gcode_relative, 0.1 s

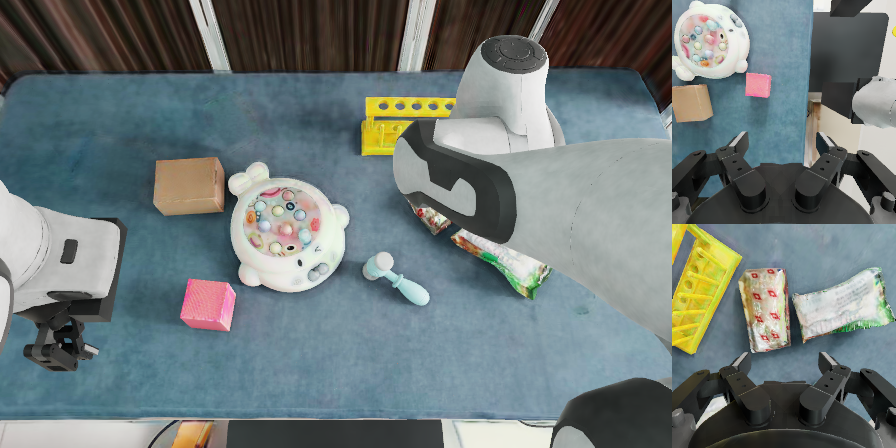R 574 -215 126, -1 0 -100, -84 -54 1, 85. L 331 253 302, -1 2 -100, -100 -1 1, 85. Camera 193 -28 862, 41 1 -91, 1 -100 -1

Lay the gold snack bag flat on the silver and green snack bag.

T1 G91 G1 X6.7 Y1.5 Z-3.5 A0.0 B0.0 C1.0 S84.9
